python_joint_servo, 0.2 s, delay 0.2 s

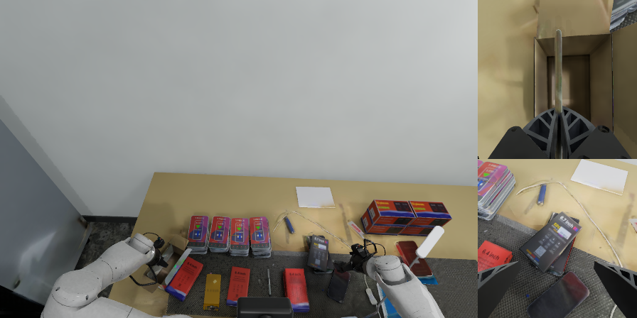R joints -15 16 -5 -113 69 34 19, 364 -402 197, 52 24 -82, 41 -91 0, 89. L joints 126 24 -86 -103 -89 31 -9, 361 413 116, 22 -7 -97, -45 -89 -4, 5. Camera -74 69 1292, 68 0 -74, 3 -100 2
right.servo_j([-0.268, 0.287, -0.083, -1.977, 1.205, 0.588, 0.325])
right.gripper.move(0.089)
left.servo_j([2.206, 0.422, -1.507, -1.796, -1.554, 0.534, -0.156])
left.gripper.move(0.005)

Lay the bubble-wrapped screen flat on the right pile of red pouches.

left.servo_j([1.839, 0.534, -1.312, -1.816, -1.583, 0.635, -0.425])
left.gripper.move(0.000)
